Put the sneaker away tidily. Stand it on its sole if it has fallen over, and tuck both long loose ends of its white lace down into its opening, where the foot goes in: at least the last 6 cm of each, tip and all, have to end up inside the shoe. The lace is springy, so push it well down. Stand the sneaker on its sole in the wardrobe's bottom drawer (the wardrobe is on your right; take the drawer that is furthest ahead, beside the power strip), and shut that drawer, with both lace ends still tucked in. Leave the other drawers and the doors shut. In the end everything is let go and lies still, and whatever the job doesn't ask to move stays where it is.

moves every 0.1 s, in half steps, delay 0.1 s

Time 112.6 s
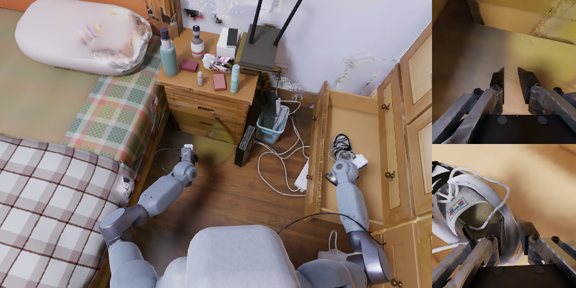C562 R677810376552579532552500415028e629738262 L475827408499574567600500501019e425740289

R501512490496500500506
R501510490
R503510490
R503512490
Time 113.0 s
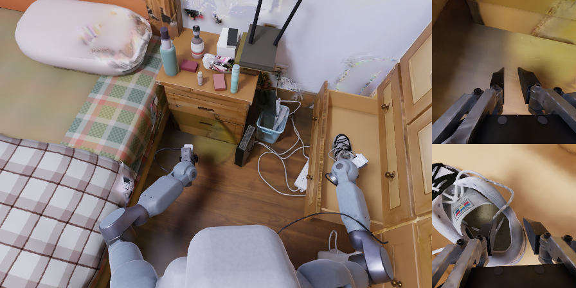C562 R677810376552579532553500415040e630737262 L475827408499574567600500501019e425740289

R501512490
R497502492
R495494492
R488472493
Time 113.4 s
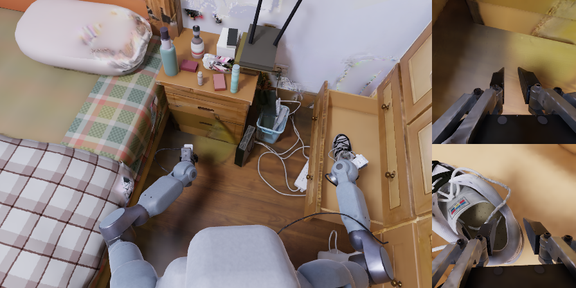C562 R677810375552580531552499415040e630737262 L475827408499574567600500501019e425740289

R485456491
R478440492508500499500
R475436488514500499500e523482454
R473434486524500502500e525482436
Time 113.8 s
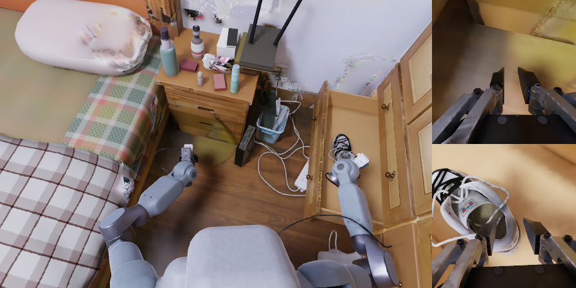C562 R674801373552579533552501414040e632736257 L475827408499574567600500501019e425740289

R475430488532500502500
R475444488530500502500
R479452490524500500500
R488474495514500499500
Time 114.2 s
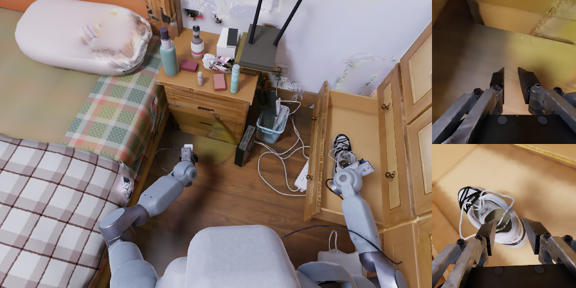C562 R669789370552571547551519416040e636733245 L475827408499574567600500501019e425740289

R494492498
hold
hold
hold
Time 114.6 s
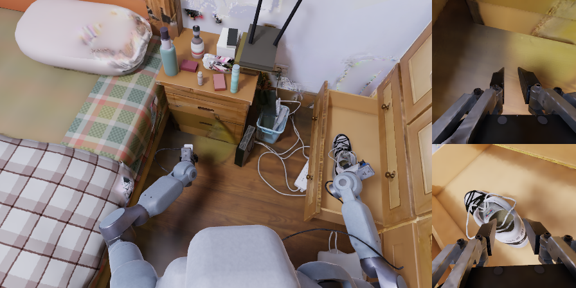C562 R668787370552569550551522417040e635733242 L475827408499574567600500501019e425740289

hold
R475490512502500504491
R452480527503498508491
R435472538507496511485
R435474536505498510489
R433476535505498512493
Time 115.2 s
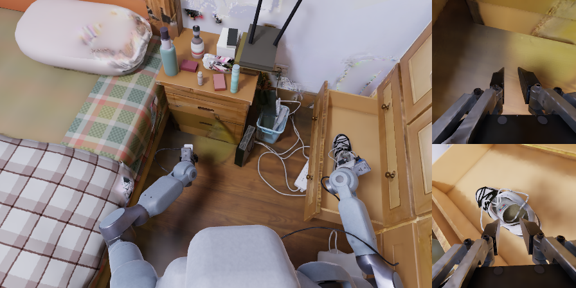C562 R659783374548570552550527418027e633736245 L475827408499574567600500501019e425740289

R435478540506498506491
R435486542504500500492
R435494542504500498495
R439504544503500492493
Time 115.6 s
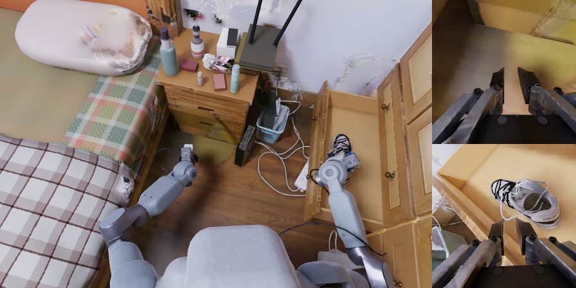C562 R647779382546570555549531419016e629740253 L475827408499574567600500501019e425740289

R443514542501502486494
R441522544499502484495
R453536543497504482500
R463550541495506482500
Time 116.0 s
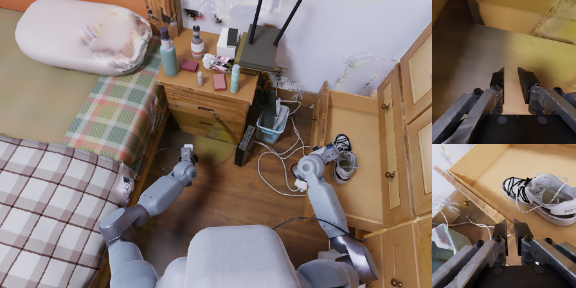C562 R636781391554564555551527418010e621745263 L475827408499574567600500501019e425740289

R474552530495506486500e445526542
R494556522495506490500e452522531
R513568517495508490500
R515560511495508492500
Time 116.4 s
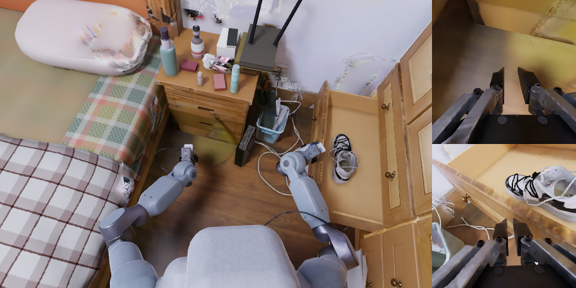C562 R632791397562559551550520416009e611749271 L475827408499574567600500501019e425740289

R532548500496506494500
R554538496498506494500
R571528483496508494500
R590516470496510494500
